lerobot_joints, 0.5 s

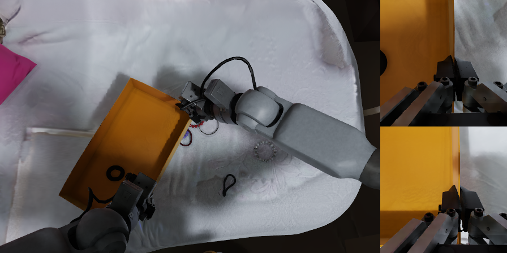R joints -15 63 -48 76 43 -26 -10, 552 67 106, 38 59 -71, 86 -51 4, 4. L joints 43 -27 42 -124 -67 31 -38, 312 149 99, 43 -24 -87, -53 -85 -3, 4. Camera 125 54 1104, 34 -2 -94, -5 -100 0
{"right_j1.pos": -14.9, "right_j2.pos": 62.6, "right_j3.pos": -47.8, "right_j4.pos": 76.1, "right_j5.pos": 43.4, "right_j6.pos": -26.0, "right_j7.pos": -10.4, "right_grip.pos": 4, "left_j1.pos": 43.0, "left_j2.pos": -27.3, "left_j3.pos": 41.9, "left_j4.pos": -123.9, "left_j5.pos": -66.8, "left_j6.pos": 31.5, "left_j7.pos": -37.6, "left_grip.pos": 4}

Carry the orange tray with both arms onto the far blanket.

{"right_j1.pos": -17.7, "right_j2.pos": 56.7, "right_j3.pos": -44.6, "right_j4.pos": 79.6, "right_j5.pos": 50.4, "right_j6.pos": -26.2, "right_j7.pos": -1.4, "right_grip.pos": 0, "left_j1.pos": 28.6, "left_j2.pos": -30.6, "left_j3.pos": 48.2, "left_j4.pos": -116.9, "left_j5.pos": -61.9, "left_j6.pos": 38.1, "left_j7.pos": -21.3, "left_grip.pos": 0}
